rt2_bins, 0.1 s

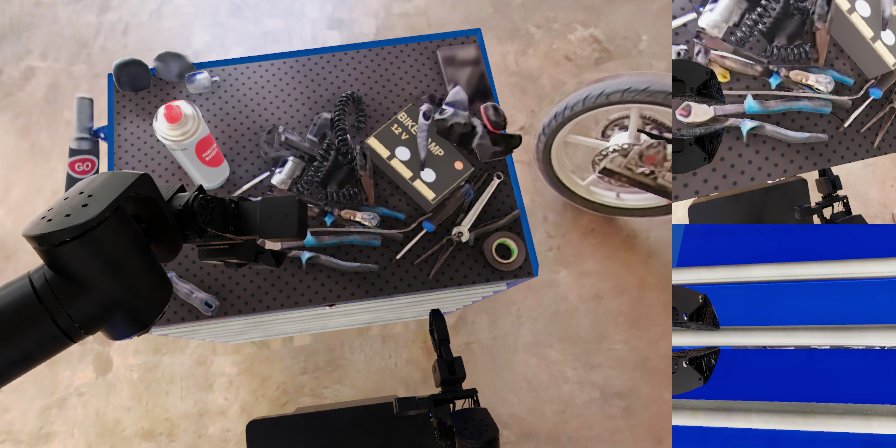R 383 -227 -356, 96 1 -27, 27 -1 96, 15. L 483 60 52, 3 -37 -93, -99 14 -9, 20. Camera 308 -14 761, 27 -2 -96, -13 -99 -2

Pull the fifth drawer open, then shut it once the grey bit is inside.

0 128 128 128 128 128 128 255 128 128 128 128 128 128 199
